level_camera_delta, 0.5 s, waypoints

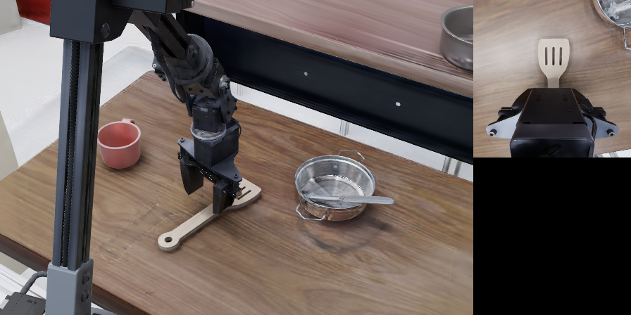R -33 552 588, -1 100 0, 71 0 -71, 44. Camera 589, 0 64 76, 100 0 0

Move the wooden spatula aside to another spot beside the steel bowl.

R498524498500500500456
